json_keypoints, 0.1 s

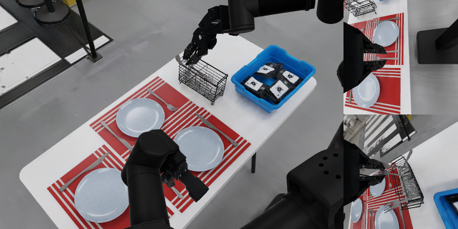R 662 -84 193, 36 27 -89, -90 36 -25, 21. L 348 285 136, 8 -18 -98, 1 98 -18, 23. Camera 38 577 1059, 44 -40 -80, -68 -73 -1
{"right": {"points": [618.9, -116.7, 300.3, 679.9, -91.4, 198.1, 643.1, -76.7, 187.9]}, "left": {"points": [338.2, 306.0, 254.0, 348.0, 306.3, 132.4, 347.7, 263.7, 140.1]}}

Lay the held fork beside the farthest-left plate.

{"right": {"points": [619.7, -107.5, 352.9, 672.4, -77.8, 248.7, 654.4, -70.7, 243.6]}, "left": {"points": [338.3, 306.1, 253.9, 348.1, 306.9, 132.3, 347.8, 263.3, 140.1]}}
